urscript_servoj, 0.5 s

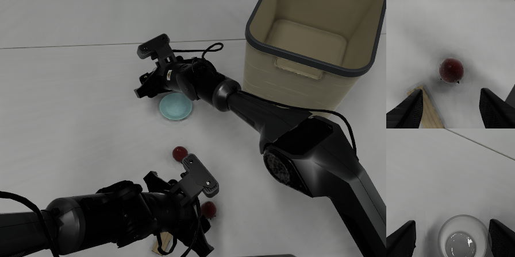R joints 35 154 -126 -3 19 1, 560 70 38, 61 41 -67, 56 -83 0, 65. L joints -55 98 -45 5 12 -7, 206 -5 77, 28 -40 -87, -83 -56 0, 55. Camera 12 6 689, 52 -2 -86, -4 -100 0
servoj([0.6039, 2.6827, -2.1919, -0.0463, 0.3349, 0.0257]) # right
rq_move(89) # right
servoj([-0.9566, 1.7182, -0.7811, 0.0882, 0.2068, -0.1158]) # left
rq_move(115) # left

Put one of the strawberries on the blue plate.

servoj([0.5932, 2.4372, -1.8847, 0.0029, 0.2636, 0.0208]) # right
rq_move(87) # right
rq_move(112) # left
